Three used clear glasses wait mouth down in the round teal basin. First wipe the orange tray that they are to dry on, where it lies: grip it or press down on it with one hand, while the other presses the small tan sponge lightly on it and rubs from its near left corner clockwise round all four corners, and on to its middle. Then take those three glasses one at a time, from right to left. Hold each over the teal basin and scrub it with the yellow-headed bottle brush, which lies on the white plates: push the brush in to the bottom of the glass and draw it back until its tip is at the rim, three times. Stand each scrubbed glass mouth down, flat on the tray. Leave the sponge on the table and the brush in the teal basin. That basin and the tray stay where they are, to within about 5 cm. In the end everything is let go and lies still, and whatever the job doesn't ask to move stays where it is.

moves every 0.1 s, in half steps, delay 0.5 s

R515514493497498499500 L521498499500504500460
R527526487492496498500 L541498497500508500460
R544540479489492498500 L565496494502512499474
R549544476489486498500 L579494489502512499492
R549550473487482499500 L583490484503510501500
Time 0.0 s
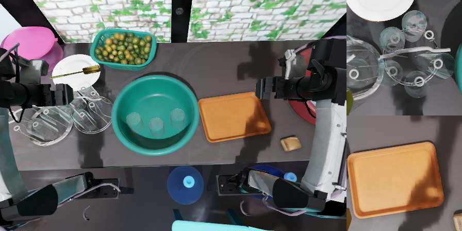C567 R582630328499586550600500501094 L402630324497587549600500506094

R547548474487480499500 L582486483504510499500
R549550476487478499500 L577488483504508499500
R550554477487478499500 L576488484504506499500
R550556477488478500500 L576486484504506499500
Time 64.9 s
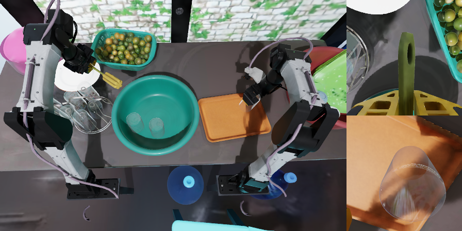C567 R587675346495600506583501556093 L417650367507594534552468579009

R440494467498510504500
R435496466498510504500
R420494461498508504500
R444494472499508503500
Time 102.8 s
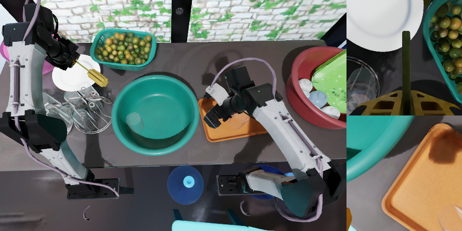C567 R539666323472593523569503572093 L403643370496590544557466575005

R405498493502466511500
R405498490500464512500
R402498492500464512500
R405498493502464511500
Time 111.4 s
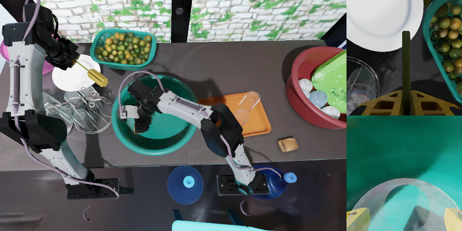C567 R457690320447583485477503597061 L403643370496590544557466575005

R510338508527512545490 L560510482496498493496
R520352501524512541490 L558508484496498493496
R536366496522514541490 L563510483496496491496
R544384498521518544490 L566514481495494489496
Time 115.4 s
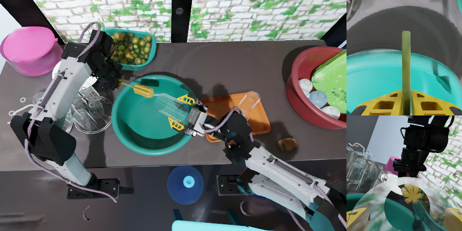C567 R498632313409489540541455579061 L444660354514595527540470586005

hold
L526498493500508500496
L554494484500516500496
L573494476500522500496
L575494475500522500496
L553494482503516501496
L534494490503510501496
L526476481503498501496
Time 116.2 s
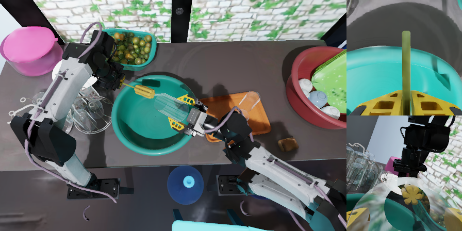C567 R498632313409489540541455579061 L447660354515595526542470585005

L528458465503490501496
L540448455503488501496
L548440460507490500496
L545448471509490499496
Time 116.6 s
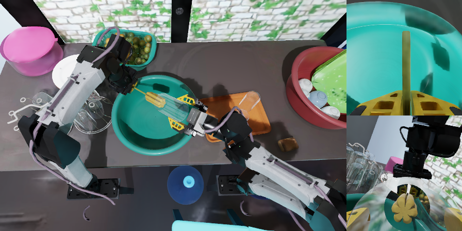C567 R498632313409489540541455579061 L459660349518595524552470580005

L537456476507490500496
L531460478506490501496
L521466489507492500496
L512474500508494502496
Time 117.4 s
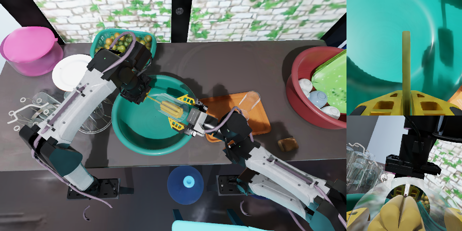C567 R498632313409489540541455579061 L473651335518596522551472581005

L444532546
L435538554
L446532542
L449536543497506502496
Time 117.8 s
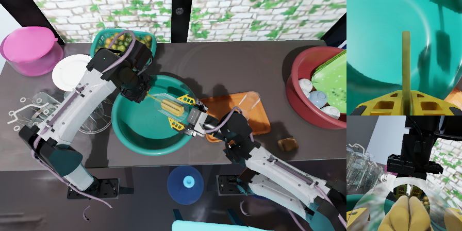C567 R498632313409488540541455579061 L471651338517595526549469582005

L446542549497506502496
L453542545497504502496
L466544532493504504496
L480538520493504504496
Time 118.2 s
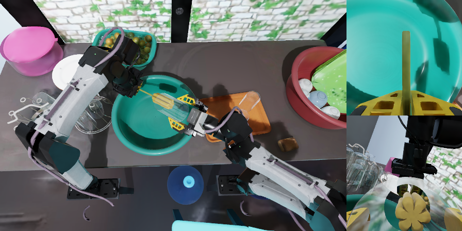C567 R498632313409488540541455579061 L463654344517595527547468582005

L509522496492504503496
L531508478492502503496
L535504473492500503496
L546490465
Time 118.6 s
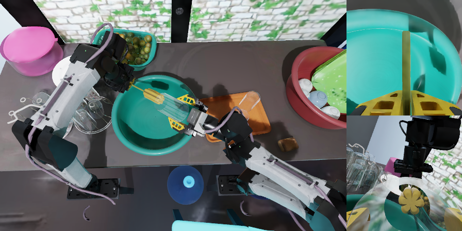C567 R498632313409488540541455579061 L456656350518594529547466581005

L547476462
L552462459
L537458476507494500496
L536450479510492501496
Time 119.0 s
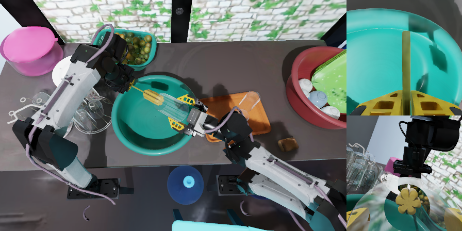C567 R498632313409489540541455579061 L457657348518595527549468581005

L537450473508492502496
L531460482508494502496
L517472496507494500496
L505480504506494501496
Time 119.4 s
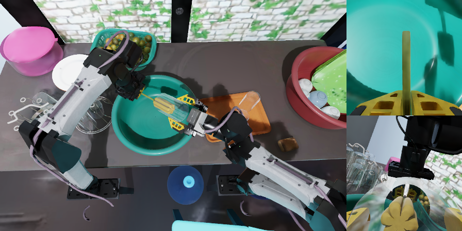C567 R498632313409489540541455579061 L467656340518596521552472581005

L487494520504496499496
L467508541505496497497
L468510540
L450522540
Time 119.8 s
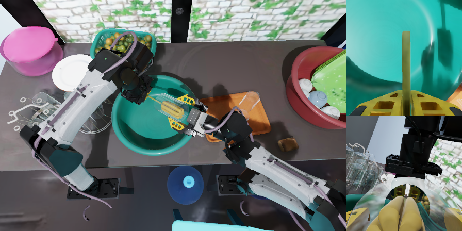C567 R498632313409489540541455579061 L473651335517596523551471581005

L446528545
L435536554
L445528543
L449532543498506504496
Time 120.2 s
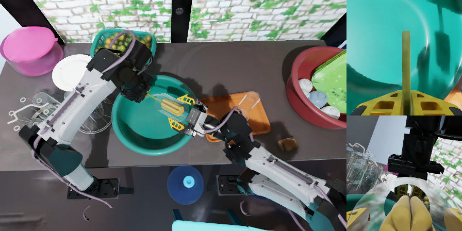C567 R498632313409489540541455579061 L472651337517595526549469582005

L448540548498506504496
L453542545495506503496
L462542534493504504496
L478536524495504503496
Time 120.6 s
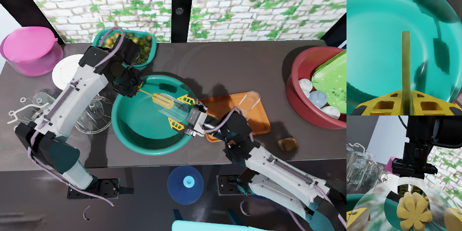C567 R498632313409489540541455579061 L463654344517595527547468583005

L511518498495504503496
L531506475492502503496
L534500471492500503496
L546486465
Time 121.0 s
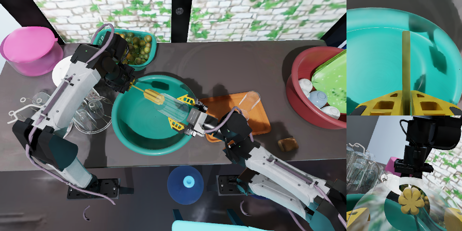C567 R498632313409489540541455579061 L456656350517594528548467582005

L548472464
L553456461503496501496
L537454476507494500496
L535452477510492501496
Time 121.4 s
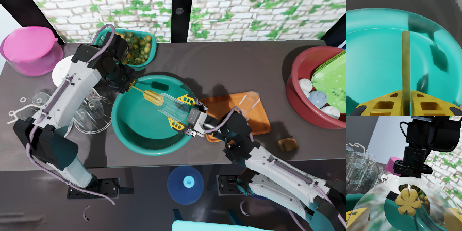C567 R498632313409489540541455579061 L457657348518595526550469581005

L539452472508492502496
L530460480508494502496
L517470496509492499496
L505480504507492500496
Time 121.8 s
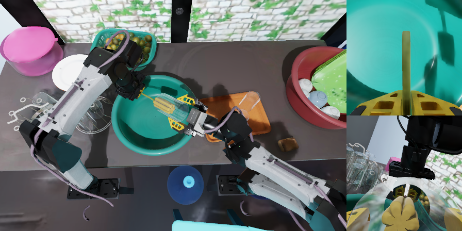C567 R498632313409489540541455579061 L467656340518596521552473581005

L485492521506496498496
L466504539505496497497
L465506537
L448520541
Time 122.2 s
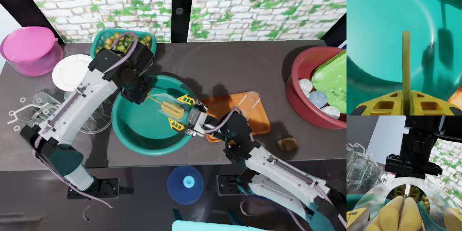C567 R498632313409489540541455579061 L473651335517596523551472581005

L446528545
L435534554
L446530542499506503497
L449534543498506504497
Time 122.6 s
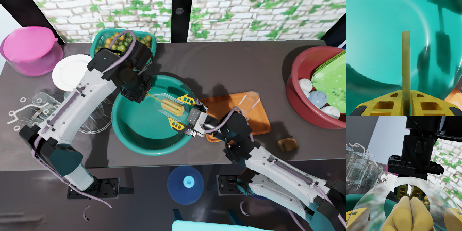C567 R498632313409489540541455579061 L472651337517595525549469582005

L447542547498508504496
L439550556495506503496
L436556556493504504496
L444556553493504504496
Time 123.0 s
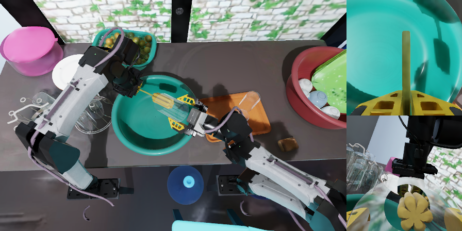C567 R498632313409489540541455579061 L463654344517595527546468583005

L463544538495506503496
L476500525494506502496
L483456521494504502496
L489456524
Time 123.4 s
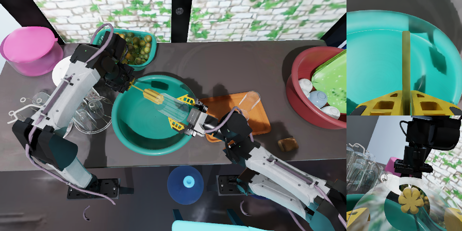C567 R498632313409489540541455579061 L454657351517594528547467582005

L492478529
L490510518
L491518515
L489518517
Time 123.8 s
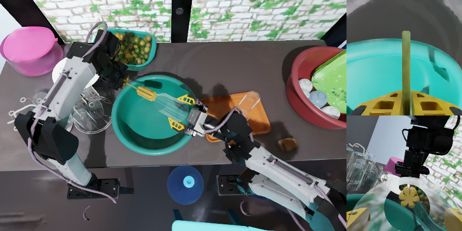C567 R498632313409489540541455579061 L449659354517596525549470582005

L492514513
L495506508
L499498503
hold
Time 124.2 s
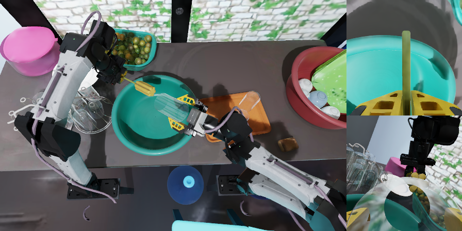C567 R498632313409489540541455579061 L449653356518595527549468581005

hold
hold
R515506509493502497490
R528512518487504492490
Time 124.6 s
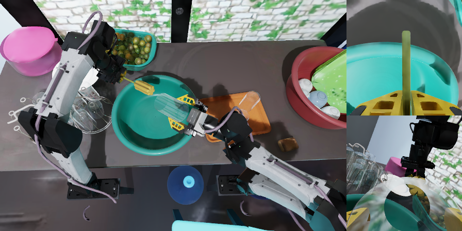C567 R498632313409489540541455579061 L448655357517595525549470582005

R549514528481508486490
R561500532481508489490
R550480522488504496490
R548480519487500494490
R551492519482500490490
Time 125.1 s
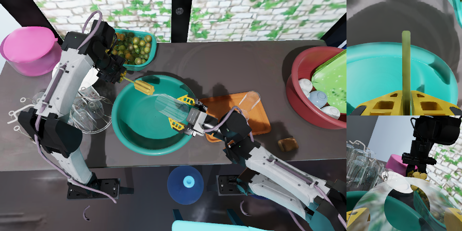C567 R499635314410493542541457580061 L448655358517595525549470582005

R544490517487500492490
R543492518489498490490 L508506495500502507496
R545502521486498485490 L516512487502504513496
R536504519490498488490 L515512486501504516496
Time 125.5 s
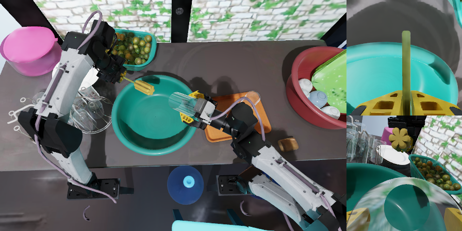C567 R509641321414511550544465583061 L448655358517595525549470582005

R535512520490498488490 L530524473501506528496
R539520523484498486490 L537534462502508537496
R533516521488498489490 L530532466501506535496
R531520523489498486490 L528524465506504539496
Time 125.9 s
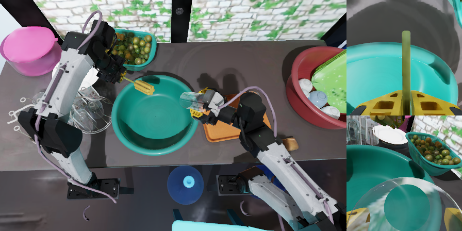C567 R519645326419526553547475585061 L448655357516595525550470581005

R534526523485500484490 L525524465509504544496
R529520522488500489490 L519526466506504539496
R532528524487502487490 L520534465506504542496
R538538525484504482490 L520544465506504546496
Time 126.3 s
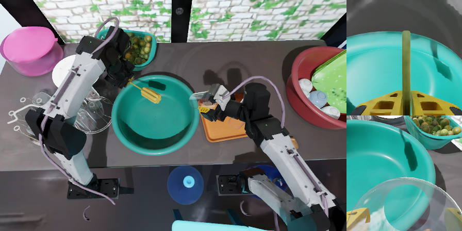C567 R527651330425542552549482585061 L454659353507597524558477578005

R534534526486504485490 L518546469504502543496
R531534525487504484490 L509566477503500534496
R530530524487504484490 L497580488503498527496
R534536526486504485490 L495590489504498524496
